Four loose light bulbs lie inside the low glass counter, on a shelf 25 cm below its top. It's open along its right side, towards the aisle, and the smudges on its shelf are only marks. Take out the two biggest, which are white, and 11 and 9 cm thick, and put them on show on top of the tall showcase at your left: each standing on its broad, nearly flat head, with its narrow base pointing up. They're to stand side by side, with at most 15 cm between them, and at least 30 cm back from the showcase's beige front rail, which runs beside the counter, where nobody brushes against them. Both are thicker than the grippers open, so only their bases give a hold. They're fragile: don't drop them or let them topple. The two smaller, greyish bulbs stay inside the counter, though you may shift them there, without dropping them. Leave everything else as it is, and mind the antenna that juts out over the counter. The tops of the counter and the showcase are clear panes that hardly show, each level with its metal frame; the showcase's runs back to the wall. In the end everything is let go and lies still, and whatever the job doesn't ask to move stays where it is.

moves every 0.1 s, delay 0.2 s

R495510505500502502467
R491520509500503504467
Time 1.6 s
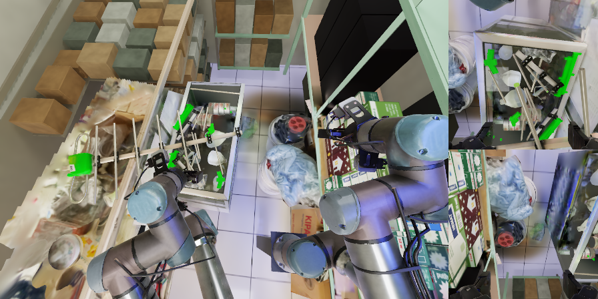C567 R584645322503588548400500506087 L457671302501587549400498506088

R482539518499506509467
R474554526499508512490
R467569532498510516475
R463579537498512518491
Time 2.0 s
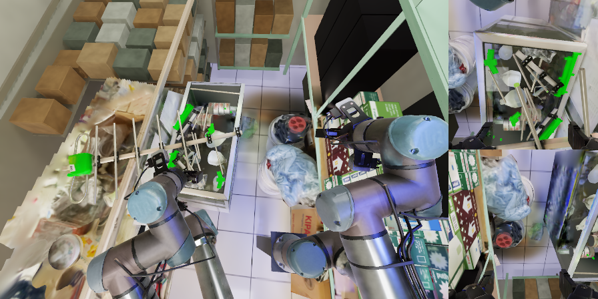C567 R582651325501588548401496510063 L457671302501587549400498506088

R460586539498513520500
R459590540497514521500
R458592540497514522500
R458592540497514522500
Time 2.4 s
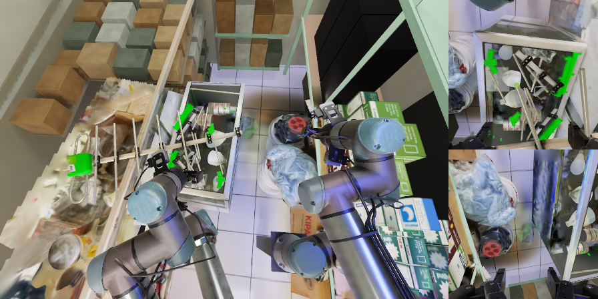C567 R573669334492588547404481520054 L457671302501587549400498506088

R458593540497514522500
R459593539496514523500
R460593538496513523500
R460593538495513524500
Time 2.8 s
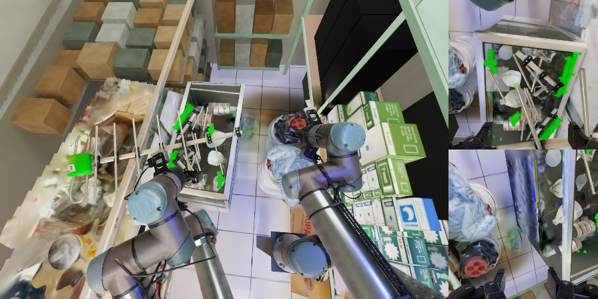C567 R562692345482587546412465532054 L457671302501587549400498506088

R461593538495513524500
R461593537495513524500
R462593537495513524500
R462593537495512525500
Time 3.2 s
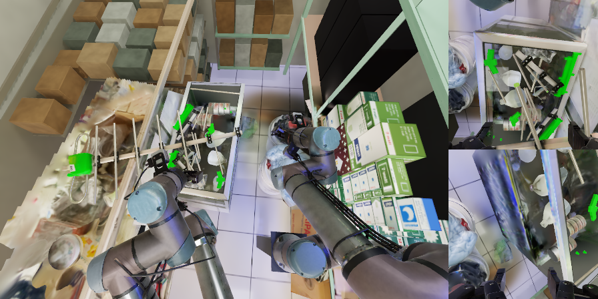C567 R553711353471584545423451541054 L457671302501587549400498506088

R463594536496512526500
R463593537496511526500
R463593536496510527500
R463593536496510527500
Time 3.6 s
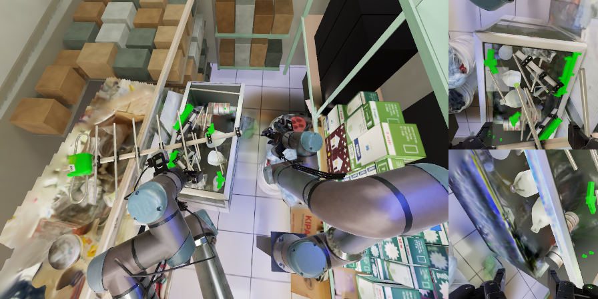C567 R544733363459579546439439551054 L457671302501587549400498506088

R463592536497508528500
R463592536497507528500
R461590537498504529500
R458589537499502529500
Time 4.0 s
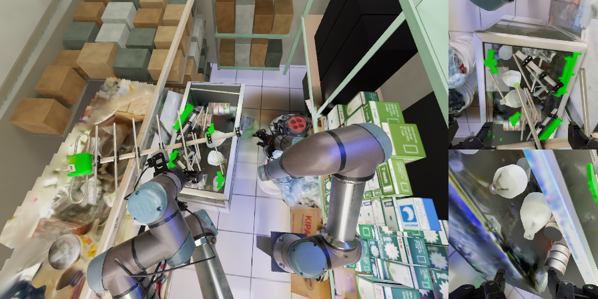C567 R533758373444568548461428557054 L457671302501587549400498506088

R453581538500497528500
R449573538501492527500
R450555534502492520500
R453539529502494513500
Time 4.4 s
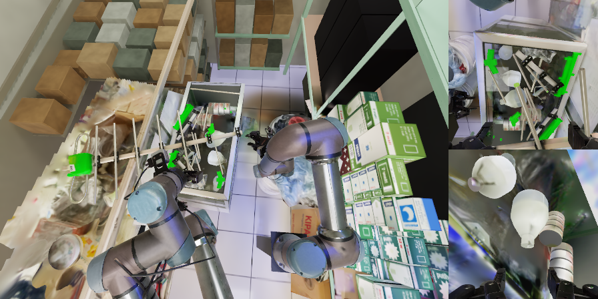C567 R523778383430553547480421558054 L457671302501587549400498506088

R465523520501496507500
R476513512500498503500
R486507506
R493504503
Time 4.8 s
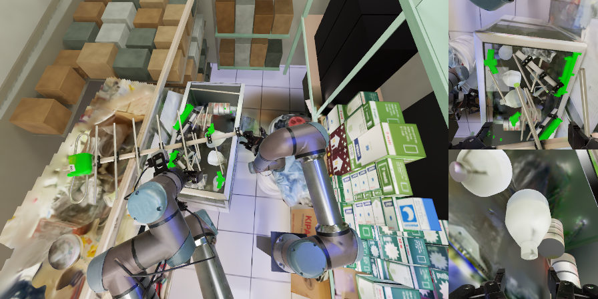C567 R513787390422544544486419556054 L457671302501587549400498506088

R497502501
R498502501
R499501500
hold
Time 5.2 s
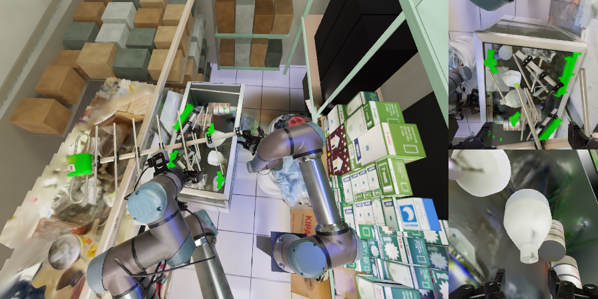C567 R511788390422544544486419556054 L457671302501587549400498506088

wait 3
R494502503502500500500
R488503505504501500500
R478506511506501500500
R470508515507502501500
R465512518506502501500
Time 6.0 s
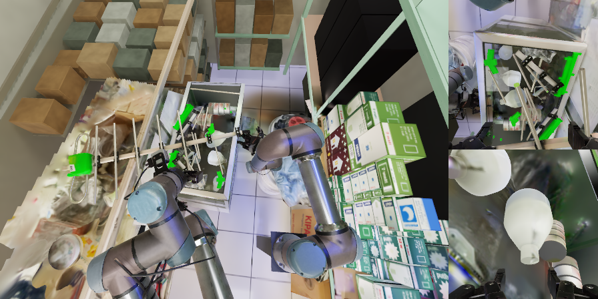C567 R509789391422544545486418555054 L457671302501587549400498506088

R462514521505501501500
R465514520504501500500
R468514519
R476511514
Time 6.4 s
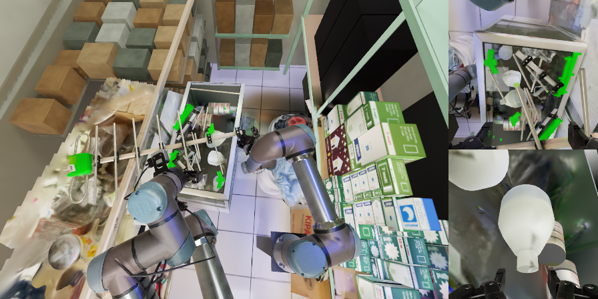C567 R502791395422541548487415552054 L457671302501587549400498506088

R482508511
R489505507
R493503504
R496502503500500500460
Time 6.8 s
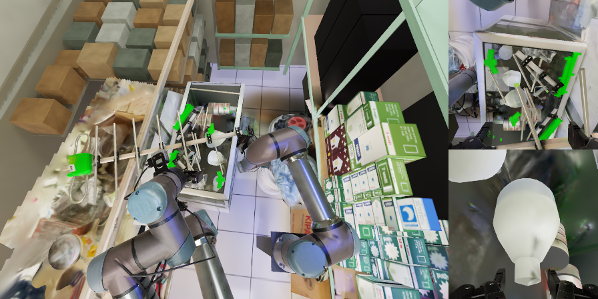C567 R495794399423541549487415550054 L457671302501587549400498506088

R498501501500500500460
R499501501500500500460
hold
R499500500500500500460
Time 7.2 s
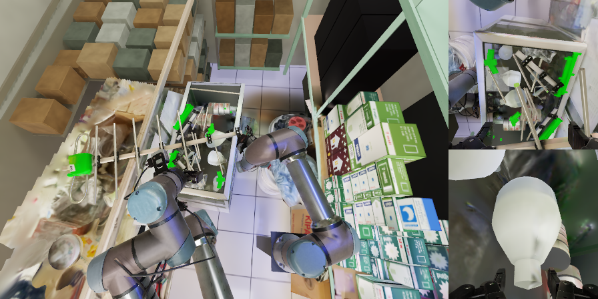C567 R494795399423541549487414550047 L457671302501587549400498506088

R500500500500500500466
R500500500500500500466
R500500500500500500466
hold
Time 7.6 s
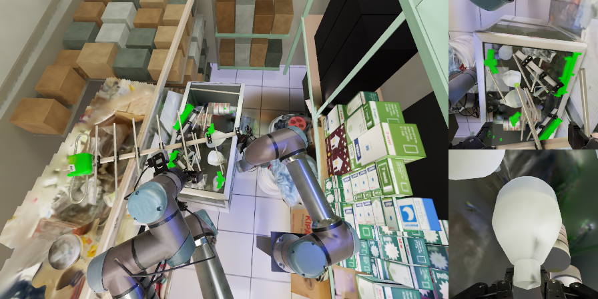C567 R494795399423541549487414550034 L457671302501587549400498506088

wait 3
R500498500
R500497500
R504494499
R508491499
R511489499
R513486499
R510488500
R507491500
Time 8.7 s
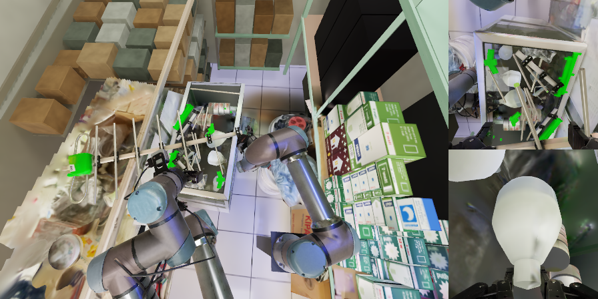C567 R495794399423541549487415551034 L457671302501587549400498506088

R504493501
R503495501
R502496501
R501497501
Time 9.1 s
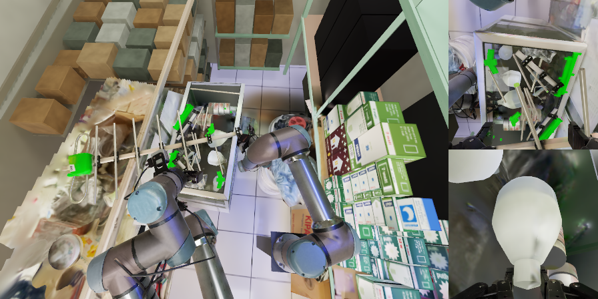C567 R497792399423541549487415550034 L457671302501587549400498506088

R501498501
hold
hold
hold
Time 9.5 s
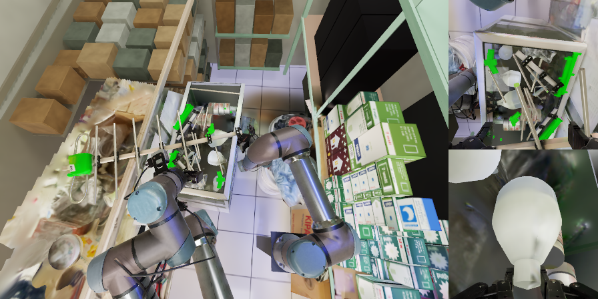C567 R497791399423541549487415550034 L457671302501587549400498506088

hold
R509497501497500498490
R520493502495500495490
R535486503491501490490
R548481503488501486490
R559476503485501481490
R566472503484502478490
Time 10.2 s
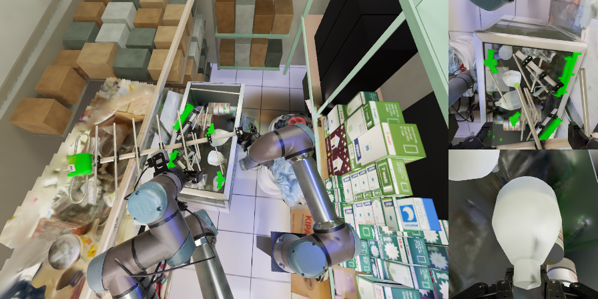C567 R502789400424545547484417553034 L457671302501587549400498506088

R571468502483501474490
R574465501482501471490
R576460500481500468490
R577456499480500466490
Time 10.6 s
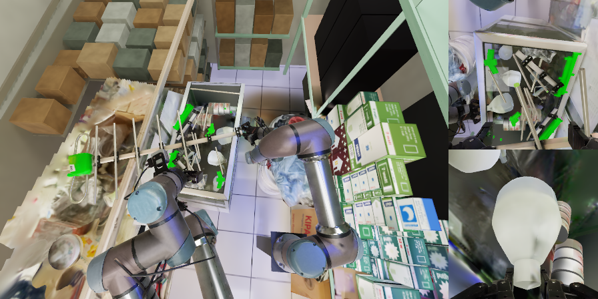C567 R518782402437566540469431565034 L457671302501587549400498506088

R574451497479499466490
R571446496479499466490
R563440496480499468490
R557435496480500469490
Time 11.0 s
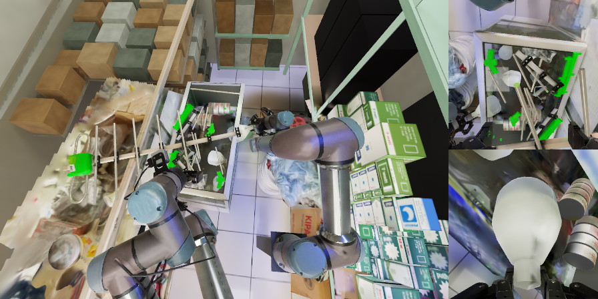C567 R536772402458587528452453575034 L457671302501587549400498506088

R546430496482501471490
R538427496483503472490
R525424495485504473490
R517422494486506473490
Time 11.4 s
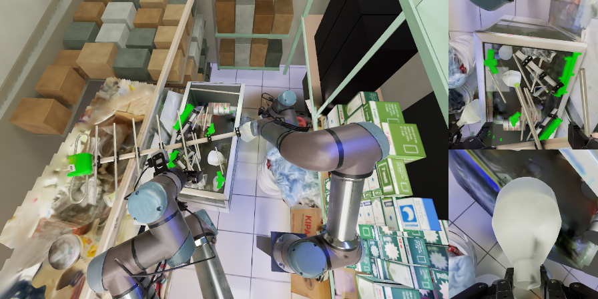C567 R548758402479597514445476580034 L457671302501587549400498506088

R505420493489507472490
R497418492491509470490
R486420492494510470490
R478421492497511470490
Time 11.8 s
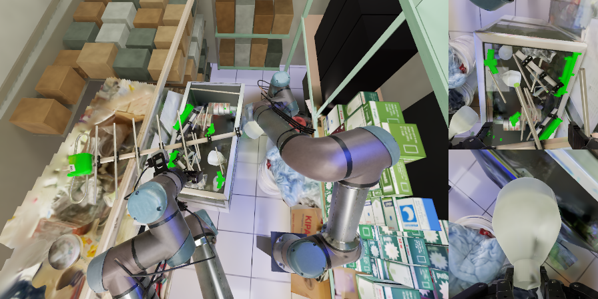C567 R553738401505600502446501584034 L457671302501587549400498506088

R469426492500511471490
R463429492502512472490
R455435492504513472490
R450438492506513473490
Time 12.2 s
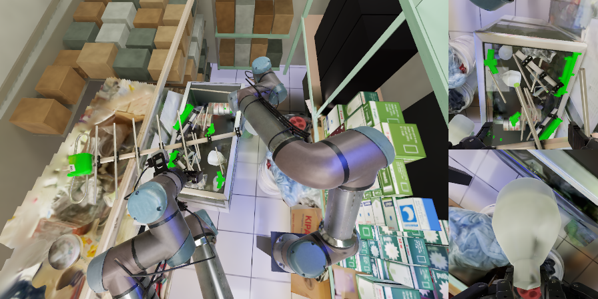C567 R548720399530595497457516589034 L457671302501587549400498506088

R442444492509514473490
R436451491511514472490
R427458491514515472490
R420465491517515471490
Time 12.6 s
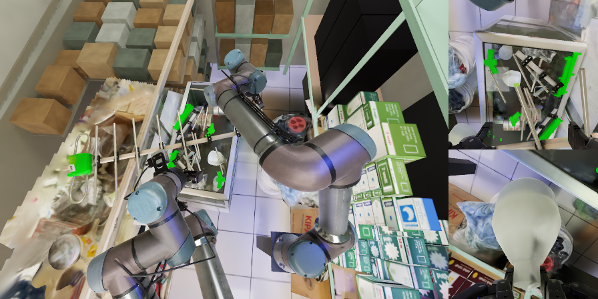C567 R535705397550587497472519594034 L457671302501587549400498506088

R417482491519514472490
R417497490520513472490
R436515492516509479490
R454528494511506485490
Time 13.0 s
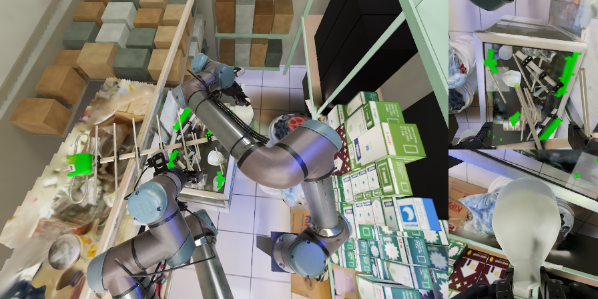C567 R517698394569573501488511599034 L457671302501587549400498506088

R473527497507503491490
R485521499503501495490
R492513500
R496508500
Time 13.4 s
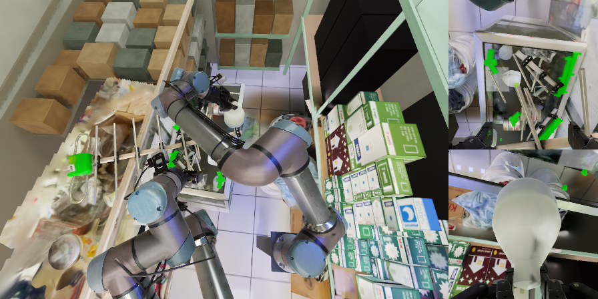C567 R506703393577564503494502600034 L457671302501587549400498506088

R497505500
R498503500
R499502500
hold
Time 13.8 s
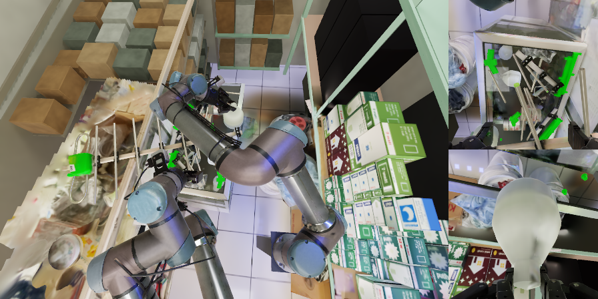C567 R506704393578563503494502600034 L457671302501587549400498506088

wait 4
R500501500
R500502500
R500503500
R500504500
R500505500
R500505500
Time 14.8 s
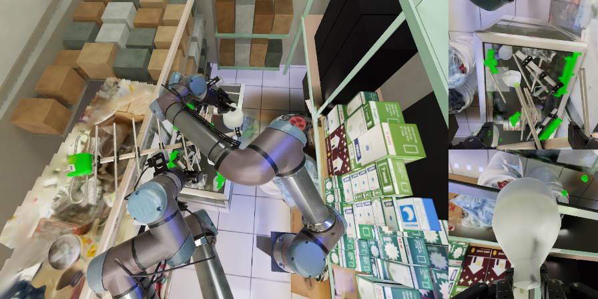C567 R505705393578563504494502600034 L457671302501587549400498506088

R500504500
R500504499
R500505499
R500505499
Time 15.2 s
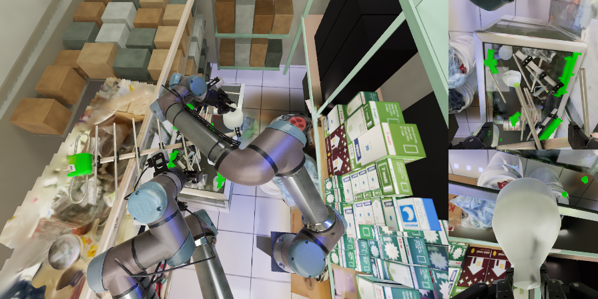C567 R505706393578563504494502600034 L457671302501587549400498506088

R500505500
R500505500
R500505500
R500505500
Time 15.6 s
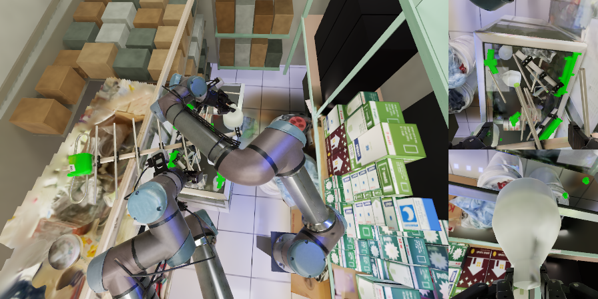C567 R505707393578563504494502600034 L457671302501587549400498506088

R500504500
R500504500
R500500500
hold
R500499500
R500498500
hold
R500499500
R500501500
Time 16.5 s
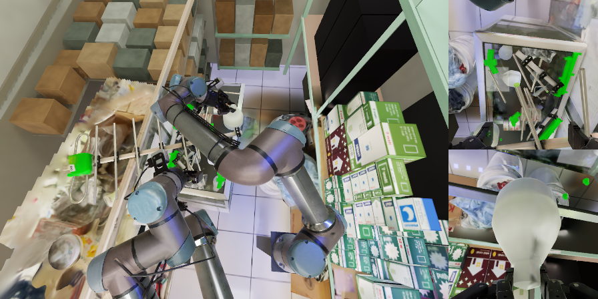C567 R505707393578563504494502600034 L457671302501587549400498506088

R500502500500500500526
R500502500500500500526
R500501500500500500526
R500501499500500500526
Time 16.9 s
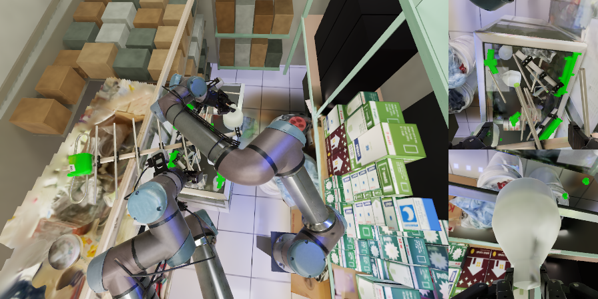C567 R505707393578563504494502600034 L457671302501587549400498506088

R500501499500500500526
R500501499500500500511
hold
hold
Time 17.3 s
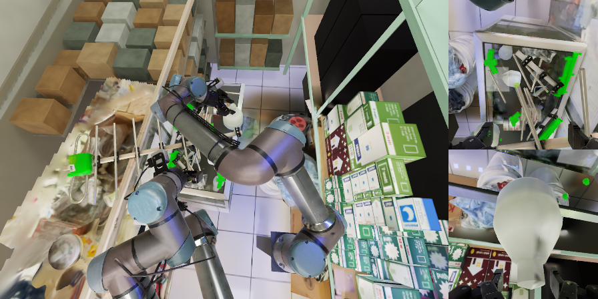C567 R505707393578563504494502600059 L457671302501587549400498506088

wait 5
R496488500500500500492
R491477501500500500492
R485460499500501502492
R480447497501502504490
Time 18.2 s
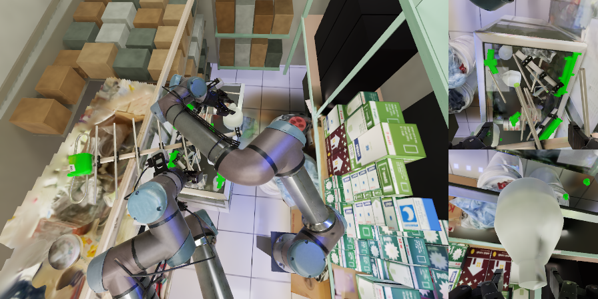C567 R505706393578563504494502600059 L457671302501587549400498506088

R488451491502506515495
R497458485503510525500
R512477480504514534500
R525495478505516539500
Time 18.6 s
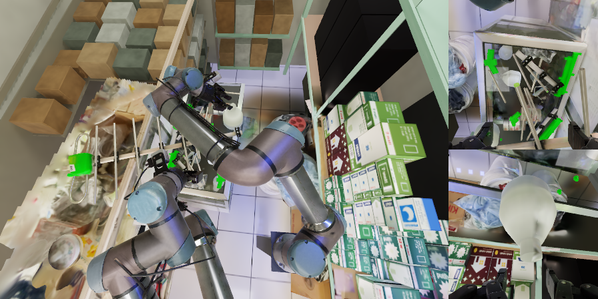C567 R501695392573568502496501600051 L457671302501587549400498506088

R531513477505516540500
R534525477505515539500
R534533477505514537500
R534538477505513536500
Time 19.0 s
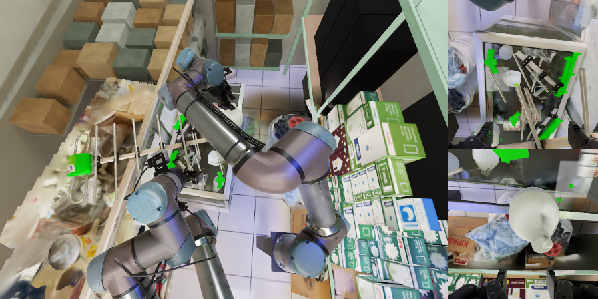C567 R506694386548588497510498599051 L457671302501587549400498506088

R532543476505512535500
R531546475505511534500
R529551473505511534500 L505498510498498498467
R528555471505511535500 L511495520497497495467
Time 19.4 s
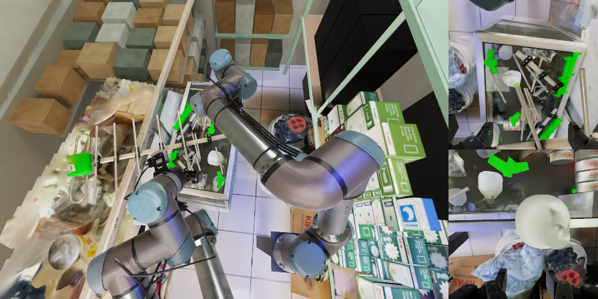C567 R514703381519598497522499598051 L457671302501587549400498506088

R526562468506511536500 L521492539494492493467
R525567466506511538500 L531489554492488491490
R521572465506511538500 L541488569490483492481
R518575465506510537500 L550489579489479493494
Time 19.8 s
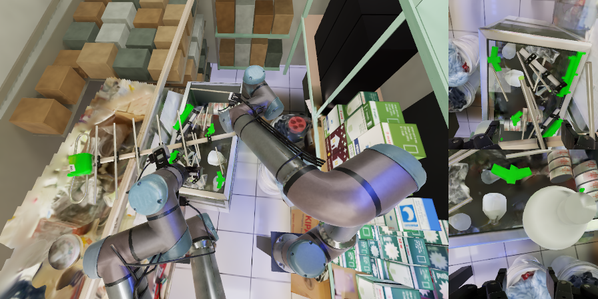C567 R520717374489599501531503595051 L460670307503589546400503502061

R513581465505510537500 L557491586489476495500
R510589464504510537500 L561494590490473497500
R506594464503509537500 L563497590491472499500
R504596464503509537500 L564499590492471500500
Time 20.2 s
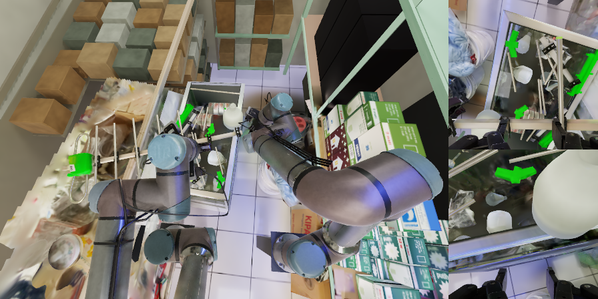C567 R524736366459591508537509592051 L471667326501593538402508483055

R500597464502508536500 L565502590493470501500
R498597464501507536500 L565504590494469502500
R492596465501506536500 L565508591495468503500
R488595466501505536500 L565511592496468503500
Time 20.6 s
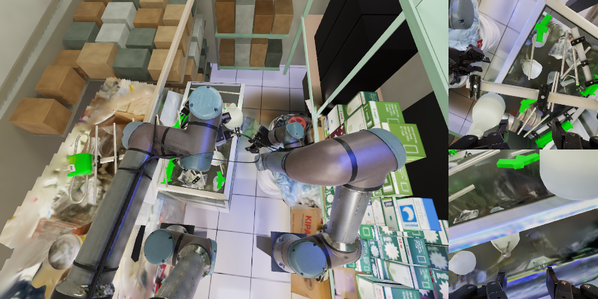C567 R524759359434574513539519590051 L486666348493595530409506459055

R475587471501502535500 L563519592497468504500
R464580474500499535500 L560526592498468504500
R458559482500498526500 L546542582499473503500
R455542488500498517500 L533556572499477503500
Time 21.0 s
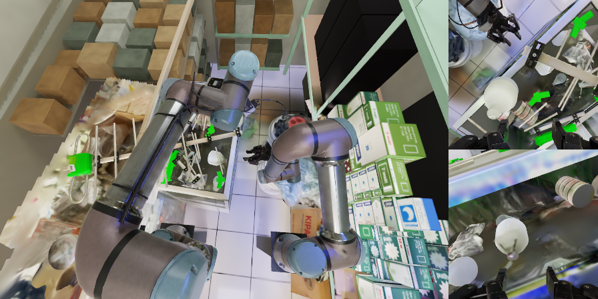C567 R519780353416551517535529589051 L501669370483596524423502436055

R465526492500498510500 L517560553500485502500
R477515495500499505500 L505559537500490501500
R487508497 L500543522500495501500
R494505498 L498528512
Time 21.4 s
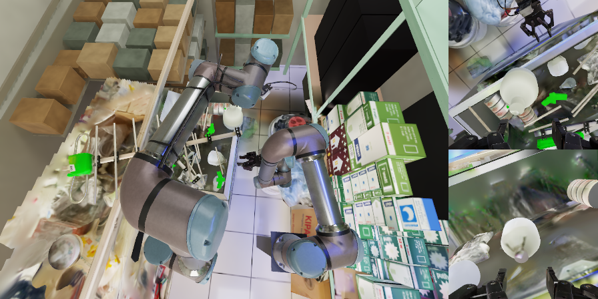C567 R510790351409538515529534589051 L508681386477595519435500424055

R497503498 L498517506
R499503499 L499509503
R500503499 L499505501
R500502499 L499503501
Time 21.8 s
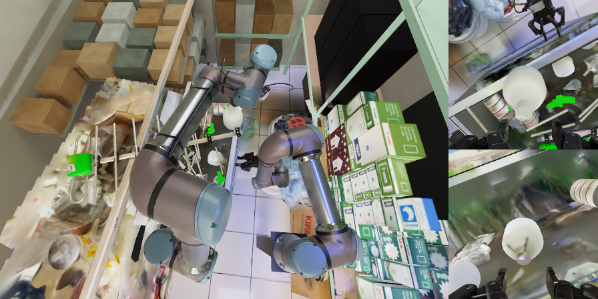C567 R508790350408537515529534589051 L508688389476595519437500422055

hold
hold
hold
hold
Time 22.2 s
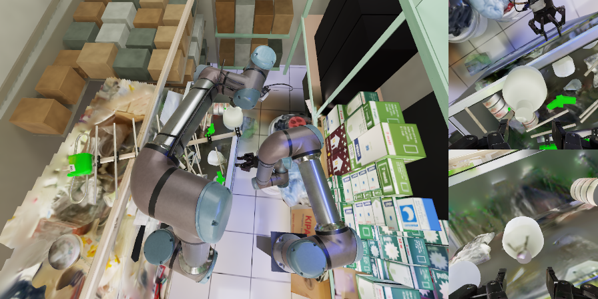C567 R508791350408537515529534589051 L507689389476595519437499422055

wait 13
R490502502501499499500 L499507503500502500500
R480503505503498499500 L498514505500503500500
R465507508505497498500 L496525510499506501500
R453511509506497498500 L494536512498507501500
R451515508504498499500 L492544513498507501500
R452517507503499499500 L490548513498506501500
